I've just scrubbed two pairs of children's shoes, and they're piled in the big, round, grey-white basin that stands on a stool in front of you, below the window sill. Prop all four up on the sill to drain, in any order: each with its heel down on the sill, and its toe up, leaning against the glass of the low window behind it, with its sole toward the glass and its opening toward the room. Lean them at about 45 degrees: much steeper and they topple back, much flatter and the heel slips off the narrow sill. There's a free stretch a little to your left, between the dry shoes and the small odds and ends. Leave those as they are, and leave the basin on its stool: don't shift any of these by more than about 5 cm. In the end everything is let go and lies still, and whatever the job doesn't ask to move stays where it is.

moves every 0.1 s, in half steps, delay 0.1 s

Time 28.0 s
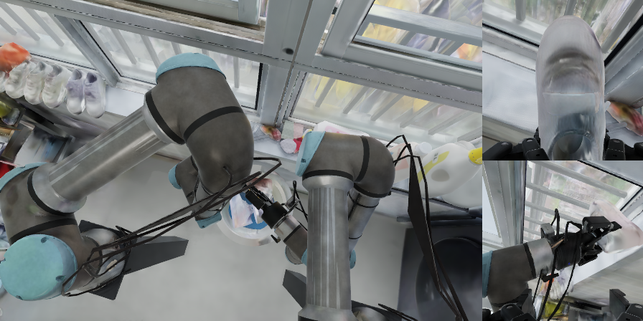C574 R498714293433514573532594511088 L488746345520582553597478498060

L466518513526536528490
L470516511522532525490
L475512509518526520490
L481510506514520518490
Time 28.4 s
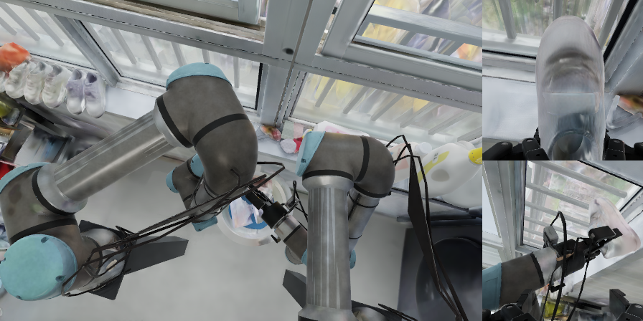C574 R498714293433514573532594511088 L484748346519579559598491480060

L486506504510514513490
L492504501506510508490
L496502500504506505490
hold
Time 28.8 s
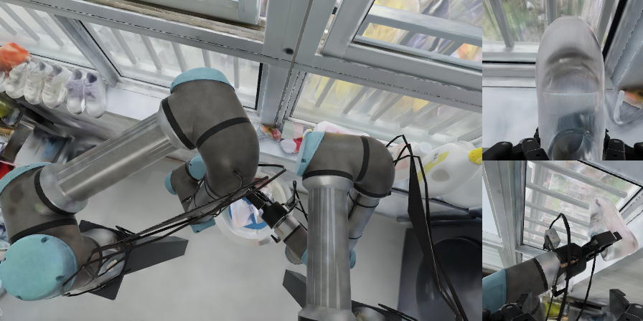C574 R498714293433514573532594511088 L482749347519577561596498473060

hold
hold
hold
hold
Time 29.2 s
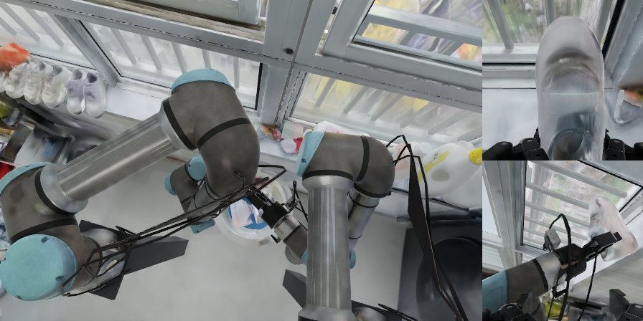C574 R498714293433514573531594511088 L482749347519577562596499472060

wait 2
L509512525507500497490
L520536563525500491490
L519546581533500490490
L515540572529498491490
L508528551521498493490
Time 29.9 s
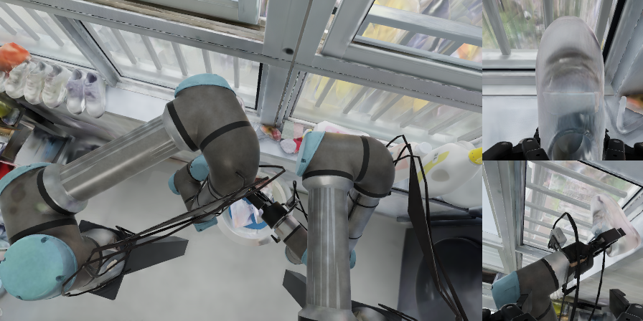C574 R498714293433514573531594511088 L484752352521571567596498472060

L502516530512498497490
L498508516505500498490
L497504508
L498502505
